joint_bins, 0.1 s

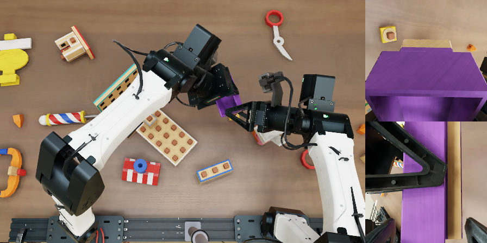R joints -8 73 51 -45 -58 -3, 272 -139 195, 32 81 -50, 30 -58 -76, 65. L joints -39 110 99 -49 28 -58, 314 -115 198, 3 -64 -76, 17 -75 64, 52. Camera 32 -2 896, 29 -1 -96, 0 -100 1

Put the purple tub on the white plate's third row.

120 129 134 112 126 115 173 128 128 128 128 128 128 95
